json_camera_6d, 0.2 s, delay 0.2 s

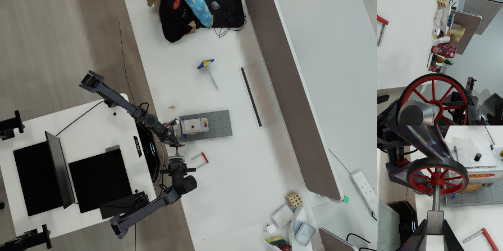R -55 159 1235, -3 -72 70, 100 -5 0, 18. L -62 94 1246, 73 67 17, 32 -12 -94, 75. Camera 1469, 0 -9 -100
{"right": {"position": [-0.055, 0.159, 1.235], "rotation": [-0.035, -0.694, -0.719, 0.999, -0.046, -0.004], "gripper": 0.018}, "left": {"position": [-0.062, 0.094, 1.246], "rotation": [0.607, -0.735, 0.302, 0.323, -0.119, -0.939], "gripper": 0.075}}

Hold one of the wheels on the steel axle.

{"right": {"position": [-0.054, 0.156, 1.237], "rotation": [-0.029, -0.697, -0.716, 0.999, -0.044, 0.001], "gripper": 0.000}, "left": {"position": [-0.061, 0.098, 1.246], "rotation": [0.606, -0.736, 0.302, 0.324, -0.119, -0.939], "gripper": 0.034}}
